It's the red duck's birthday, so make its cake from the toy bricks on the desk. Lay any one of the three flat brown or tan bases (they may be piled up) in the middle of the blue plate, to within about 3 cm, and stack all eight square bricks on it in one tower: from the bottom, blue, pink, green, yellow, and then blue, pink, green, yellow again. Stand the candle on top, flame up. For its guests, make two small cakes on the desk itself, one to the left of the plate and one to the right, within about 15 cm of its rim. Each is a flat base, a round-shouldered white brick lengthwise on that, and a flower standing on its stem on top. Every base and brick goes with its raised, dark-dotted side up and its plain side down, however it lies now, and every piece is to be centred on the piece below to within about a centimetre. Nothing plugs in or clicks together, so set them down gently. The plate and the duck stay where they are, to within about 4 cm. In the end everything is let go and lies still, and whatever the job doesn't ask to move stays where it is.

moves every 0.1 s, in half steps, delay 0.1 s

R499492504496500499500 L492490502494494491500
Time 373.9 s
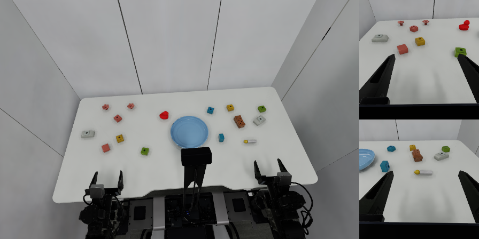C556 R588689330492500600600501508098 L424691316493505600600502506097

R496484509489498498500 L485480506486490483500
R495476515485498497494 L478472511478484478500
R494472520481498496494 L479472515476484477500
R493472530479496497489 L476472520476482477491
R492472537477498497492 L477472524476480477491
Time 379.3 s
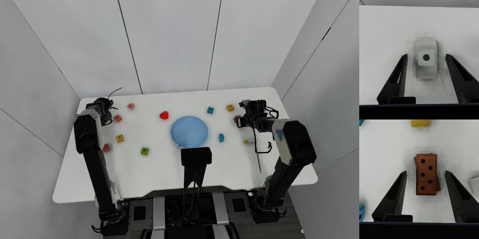C556 R575709395485577562597500523058 L374713374429570494490498600060

R501510504500502500460 L496510499498500500460
R500504502500502500460 L498504499498500500460
R500502500502500500475 L500502500500502500473
R500500500502500500488 L502502500500502500488
R500500500500500500488 L502502500500500500488
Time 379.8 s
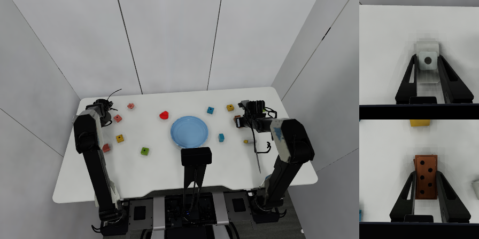C556 R575711396485577562597500523031 L373715374429570494490499600031

R502502500500502500488 L500500500500500498488
R500486500
R500472498500498500490
R486464495500486500490
R474460494504474501490
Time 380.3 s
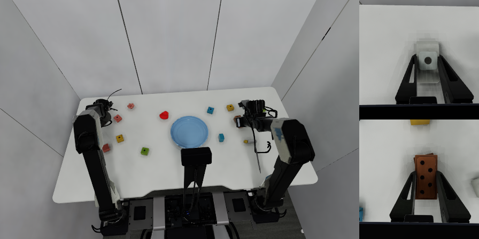C556 R574709395485578561597500524031 L373715374429570494490499600031

R454464488504470501490
R438466482502468501490
R452474487502476501490
R454476486502480500490
R442478481502474500490
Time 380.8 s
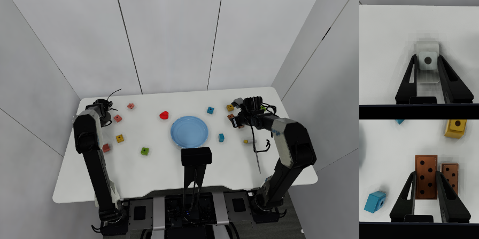C556 R563703392471577556589500546031 L373715374429571494490499600031

R441476483502474501490
R442478483502476501490
R435480478502474501490
R436482480502476501490
R434482481500476500490
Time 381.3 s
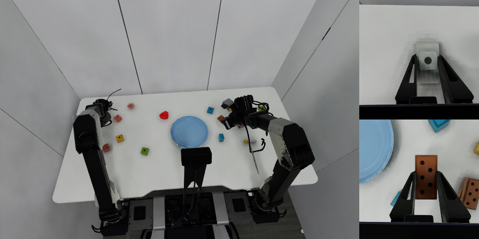C556 R549699387459577549577500564031 L373715374429571494490499600031

R431482477500474500490
R431488479500474502490
R431490477500474502490
R429490478500474500490
R429490478502474500490
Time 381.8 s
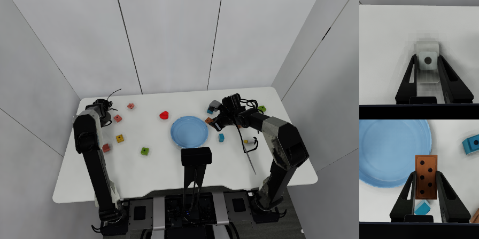C556 R534696382450577540563501577031 L373715374429571494490499600031

R429492478502474500490
R428494476500474500490
R427492476500474502490
R427494476500474502490
R427496476500474500490
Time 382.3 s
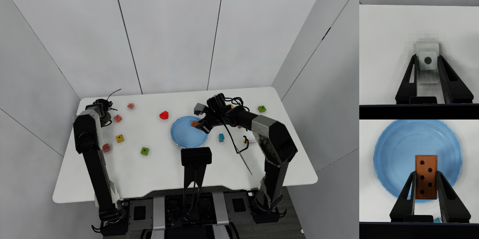C556 R515694376442577527542500591031 L373715374429571494490499600031

R428498476500476500490
R427502476500476500490
R427504476500474500490
R427504476500474500490
R428508476500476500490
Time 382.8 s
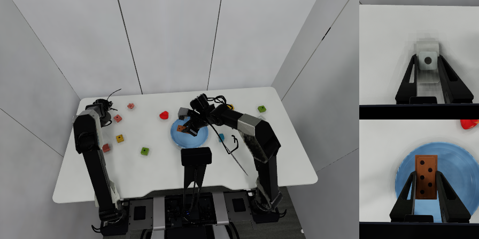C556 R498694370438577514522500598031 L373715374429571494490499600031

R428512476500474502490
R431514477500474500490
R431522479500476500490
R434526481500478502490
R444528482498482500490
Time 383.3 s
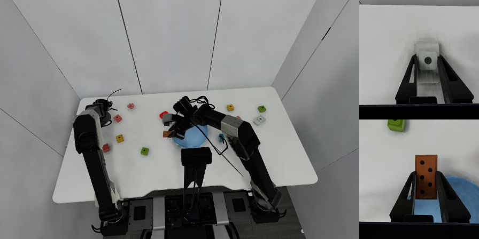C556 R481698364436577501500500600031 L373715374429571494490499600031

R469518489498490500490
R478518493500494500490
R480520494
R480524494
R485522495500498500490
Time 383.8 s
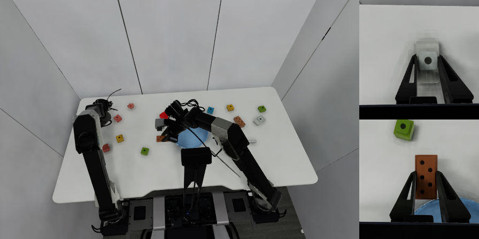C556 R474703361436577495493500600031 L373715374429571494490499600031

R489516496
R493514498
R496514499
R498516500
R496514501
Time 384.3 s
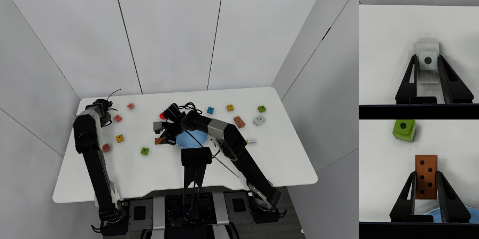C556 R472707361436577495492500600031 L373715374429571494490499600031

R498514500
R498508500
hold
hold
hold
